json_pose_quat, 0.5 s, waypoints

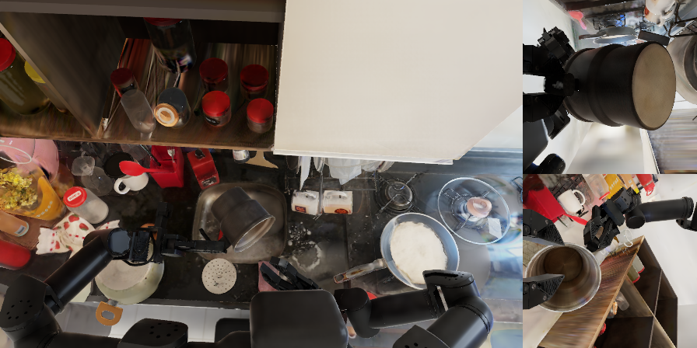R 243 33 240, 52 77 37, 29 -57 77, 40. L 279 169 273, -2 -99 17, -9 17 98, 20. Camera 74 54 1197, 43 1 -90, 5 -100 1
{"right": {"position": [0.243, 0.033, 0.240], "rotation": [0.001, -0.316, -0.463, -0.828], "gripper": 0.040}, "left": {"position": [0.279, 0.169, 0.273], "rotation": [0.764, 0.643, -0.038, 0.030], "gripper": 0.020}}

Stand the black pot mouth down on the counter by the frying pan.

{"right": {"position": [0.230, -0.030, 0.284], "rotation": [0.017, -0.333, -0.458, -0.824]}, "left": {"position": [0.286, 0.143, 0.241], "rotation": [0.688, 0.699, -0.168, 0.102], "gripper": 0.000}}
